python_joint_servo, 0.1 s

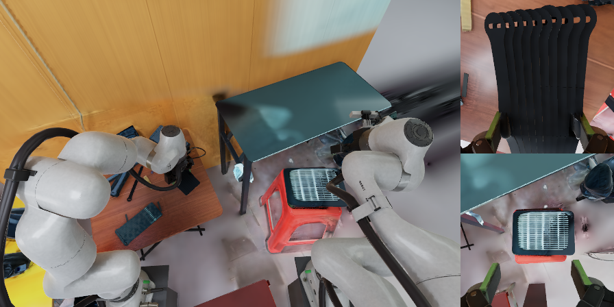R joints -4 -63 -8 -161 -2 126 -6, 347 -446 389, 47 2 -88, -1 -100 -2, 91. L joints 5 10 -28 -139 12 145 -74, 443 198 89, -2 6 -100, 68 -73 -5, 88. Camera -152 -7 1140, 57 -3 -82, -6 -100 -1
right.servo_j([-0.067, -1.091, -0.145, -2.802, -0.039, 2.192, -0.107])
right.gripper.move(0.091)
left.servo_j([0.091, 0.170, -0.489, -2.428, 0.213, 2.525, -1.287])
left.gripper.move(0.088)

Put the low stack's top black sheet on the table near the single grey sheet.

left.servo_j([0.083, 0.095, -0.514, -2.526, 0.150, 2.552, -1.299])
left.gripper.move(0.077)
